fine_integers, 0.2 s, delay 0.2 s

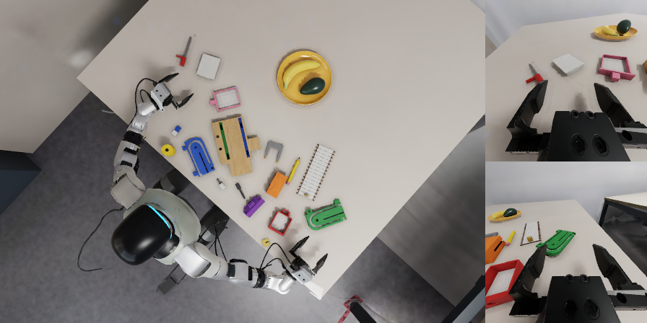R 272 -417 68, 100 3 -6, 2 -100 -4, 82. L 345 313 42, 96 -12 -25, -15 -98 -14, 82. Camera 266 -65 1327, 3 3 -100, 71 -70 0
27222,-41723,6838,-22575,176,-21160,8220,34455,31328,4222,-24493,3228,-19173,8220

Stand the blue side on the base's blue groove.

27222,-41723,6838,-22575,176,-21160,8220,34262,27009,5798,-25516,7622,-18784,8220
